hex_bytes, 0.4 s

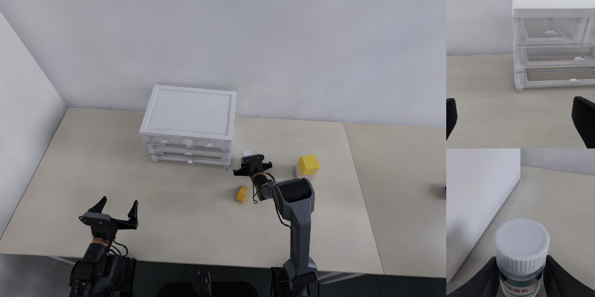R 131 973 559, -21 46 86, 97 -1 25, 36. L -319 823 302, 11 22 97, 99 2 -12, 98. Camera 1016, 2 84 53, 100 -3 0

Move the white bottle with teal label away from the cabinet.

7A882D85A808811808BE0800800800800800800000
